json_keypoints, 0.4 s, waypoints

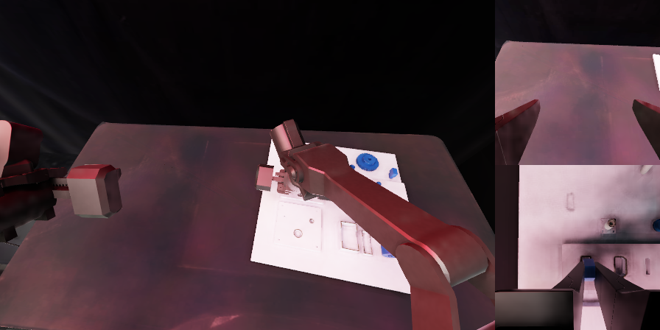R 458 -111 39, 37 -6 -93, -16 -99 0, 6. L 348 246 273, 75 -2 -66, -1 -100 1, 86. Camera 185 -16 545, 56 4 -83, 3 -100 -3
{"right": {"points": [413.8, -104.8, 150.4, 460.1, -98.4, 39.0, 455.9, -124.4, 38.9]}, "left": {"points": [257.7, 248.1, 352.4, 347.5, 193.3, 274.0, 348.5, 299.3, 272.7]}}

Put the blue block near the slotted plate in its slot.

{"right": {"points": [413.8, -104.1, 144.1, 459.5, -101.2, 32.7, 456.3, -120.9, 32.7]}, "left": {"points": [257.7, 248.1, 352.5, 347.5, 193.3, 274.1, 348.5, 299.3, 272.8]}}
